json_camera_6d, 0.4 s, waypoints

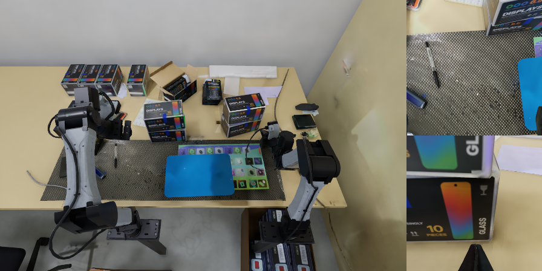R 300 -19 1068, -30 -56 77, 95 -25 19, 0. L -317 -13 762, 1 12 99, 100 4 -1, 98. Camera 925, 0 -57 -82
{"right": {"position": [0.300, -0.019, 1.068], "rotation": [-0.090, -0.790, -0.607, 0.949, -0.253, 0.189], "gripper": 0.000}, "left": {"position": [-0.317, -0.013, 0.762], "rotation": [0.042, -0.992, 0.116, 0.999, 0.041, -0.011], "gripper": 0.098}}

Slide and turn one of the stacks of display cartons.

{"right": {"position": [0.284, -0.053, 1.104], "rotation": [-0.099, -0.789, -0.607, 0.937, -0.279, 0.210], "gripper": 0.000}, "left": {"position": [-0.317, -0.013, 0.762], "rotation": [0.042, -0.992, 0.116, 0.999, 0.041, -0.012], "gripper": 0.098}}
